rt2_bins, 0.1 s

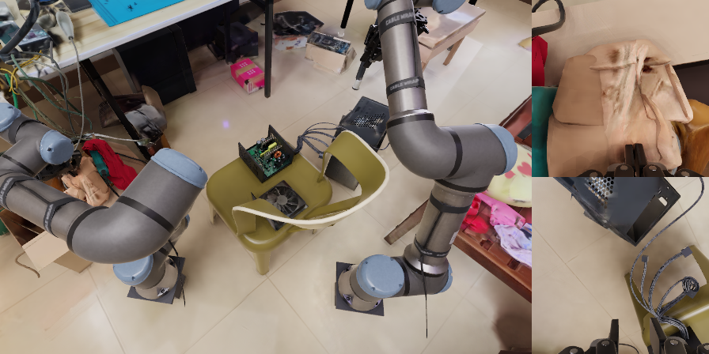R 636 -333 656, -6 29 -96, -98 -19 0, 30. L 277 642 440, 11 8 -99, -62 78 -1, 6. Camera -187 -35 1225, 52 2 -85, 5 -100 1

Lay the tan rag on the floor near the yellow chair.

0 128 128 128 128 128 128 167 129 128 138 128 128 128 255
